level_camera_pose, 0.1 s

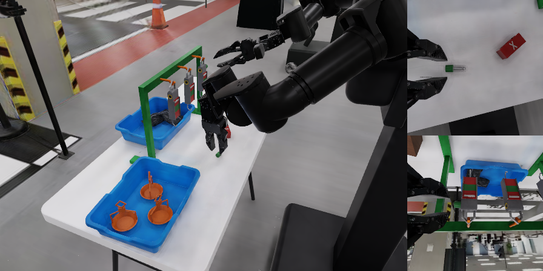R 62 420 1177, -90 41 16, -39 -91 14, 30. L 52 674 892, 10 98 15, 82 0 -57, 33. Camera 721, 0 57 83, 100 0 0
R516605544410541516461409514030 L513668473510598515582500443033

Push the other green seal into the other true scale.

L513672474510598515582500443033
